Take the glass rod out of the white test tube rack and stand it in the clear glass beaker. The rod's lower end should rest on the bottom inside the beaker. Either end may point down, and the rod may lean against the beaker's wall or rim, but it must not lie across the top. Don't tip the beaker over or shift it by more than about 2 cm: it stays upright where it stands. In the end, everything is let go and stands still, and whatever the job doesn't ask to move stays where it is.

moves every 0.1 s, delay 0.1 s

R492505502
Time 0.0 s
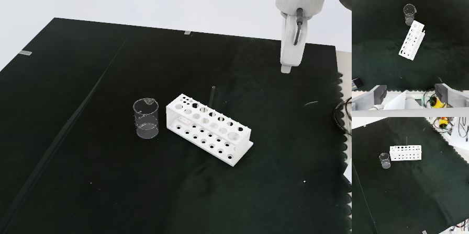C543 R561612420501600501522499597079e672525393

R484511504500500501500
R469521508500500502488
R461526509499501503488
R453530511499501503476
R449532512499500503487
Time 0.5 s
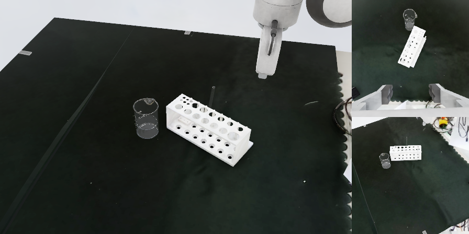C543 R548621423497600500523500597058e655520397

R454528511500500503477
R461524509499501503500
R475514505499501502494
R482510504500500502507
R492505502
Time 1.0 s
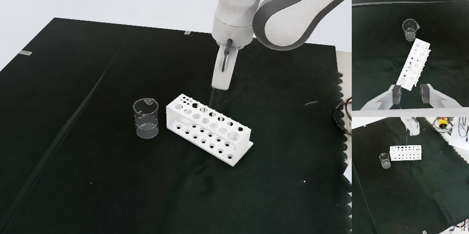C543 R529633427493600500524502597031e630519403

R497502500
hold
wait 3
R498507501
R495515501
R493521502
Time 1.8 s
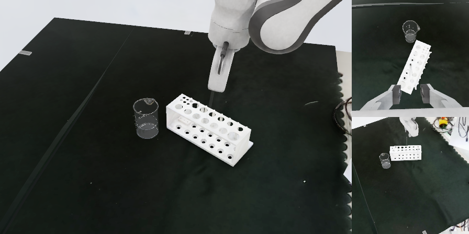C543 R527635427492600500524502597031e627519404

R493518502
R495512501
R496508500
R497507500
R497507501
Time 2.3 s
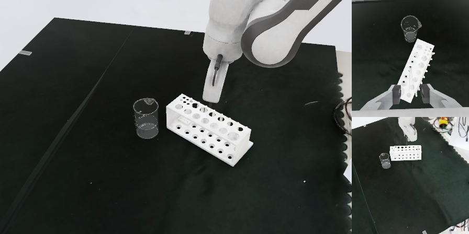C543 R525642428492600501524501597031e619521405

R497507501
R497508501
R497508501
R497505501
R498502500500500500495
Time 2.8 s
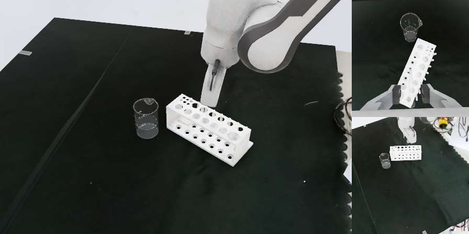C543 R524646428492600500524501597031e616522406

R499500500500500500495
R500501500499500500495
R500501500499500500493
R500501500500500500493
R500501500500500500493
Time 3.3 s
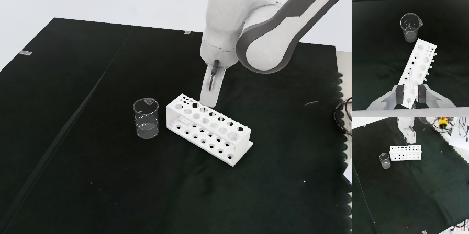C543 R524646428492600500524502597022e616522406

R500500500500500500495
R500500500500500500494
R500500500500500500495
R500500500500500500495
R499500500500500500495
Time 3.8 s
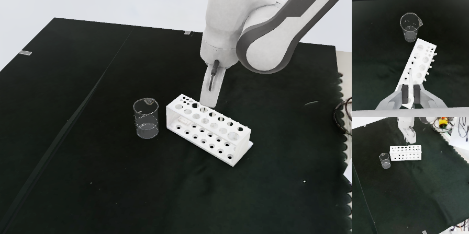C543 R524646428492600500524502597007e616522406

R499500500500500500506
hold
hold
hold
R500490500
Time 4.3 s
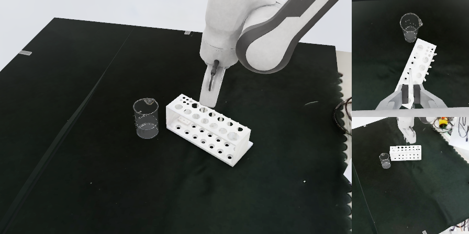C543 R524646428492600500524502597007e616522406

R500480500
R501465500
R502458500
R502455500
R502455501
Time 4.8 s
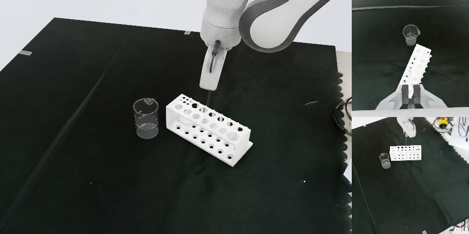C543 R523634428492600500524502597007e624520404

R498454502
R494453503
R471471508503500508500
R451490514506500516500
R448517515506501517500
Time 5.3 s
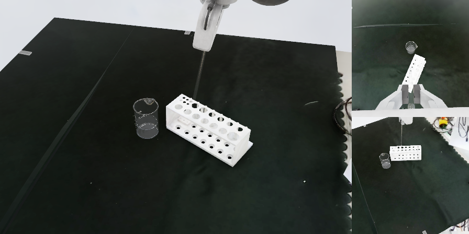C543 R518610430487599501524502597007e634518402

R456525512505501514500
R470516508504500510500
R481509505502500507500
R493502503
R498500502
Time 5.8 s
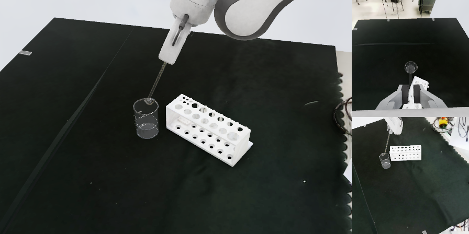C543 R498619435464593509524500597007e617522406

hold
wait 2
R499510500
R496522501
R493533502
R492535503
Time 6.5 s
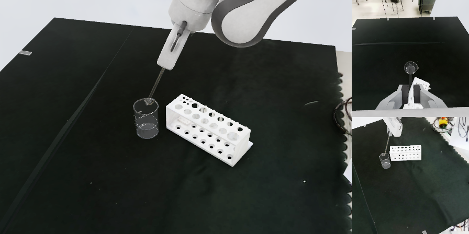C543 R497625435464593509524500597007e613523407

R493532503
R493528503
R495518502
R496514501
R497512501
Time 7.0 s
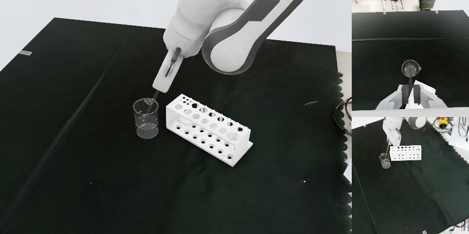C543 R494640436464593509524500597007e602529409

R496515501
R497509501
R498506501
R498505501
R498508501
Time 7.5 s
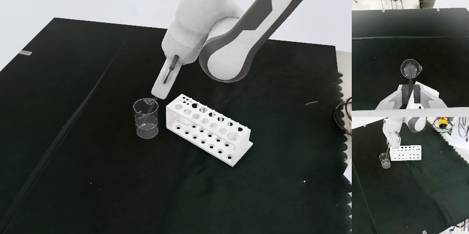C543 R493645437464593509524500597007e598531410

R497508501
R498507501
R498506501
R498506500
R499503500
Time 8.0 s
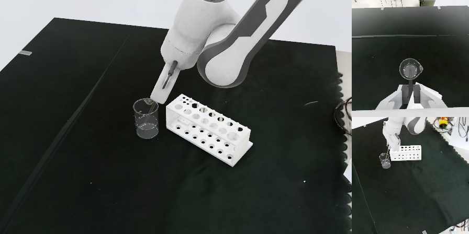C543 R492649437464593509524500597007e596533411

hold
hold
hold
R500500500500500500522
R500500500500500500522
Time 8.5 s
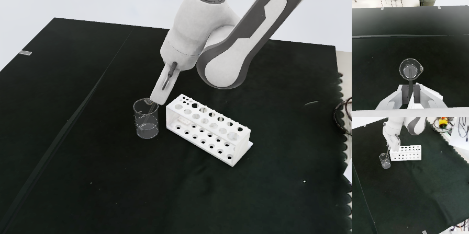C543 R492649437464593509524500597010e596533411

R501491499500500500540
R502482499500500500540
R503467499500500500538
R504460499500500499516
R505458499
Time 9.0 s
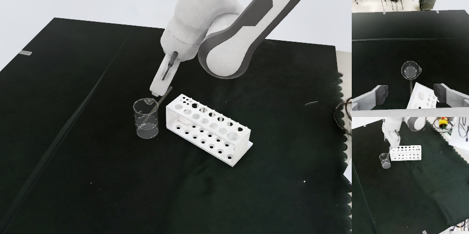C543 R492642437463593508524501597075e599530410

R505460499
R503470499
R502478500
R501491500
R501497500
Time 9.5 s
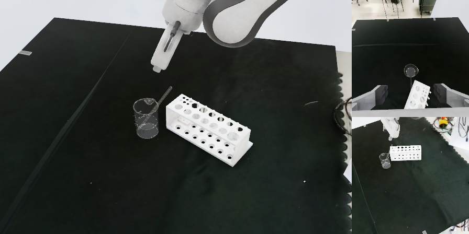C543 R494623436464593508524501597075e611524407

hold
hold
hold
hold
hold
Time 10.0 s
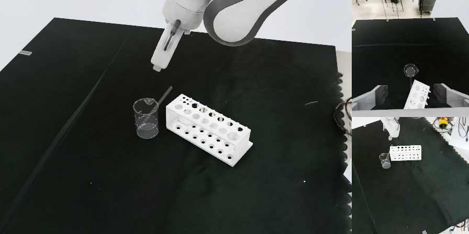C543 R494623436464593508524500597075e611524407

hold
hold
hold
hold
hold
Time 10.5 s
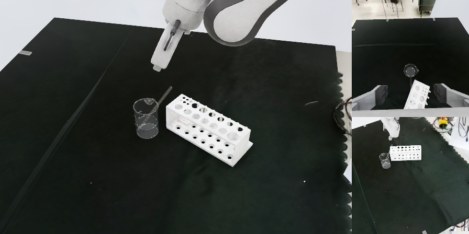C543 R494623436464593509524500597075e611524407

hold
hold
hold
hold
hold
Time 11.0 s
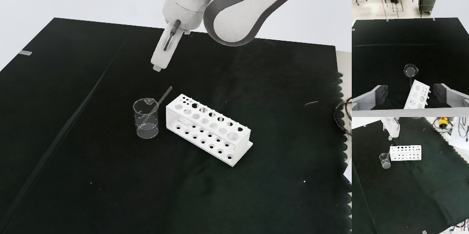C543 R494623436464593509524500597075e611524407

done
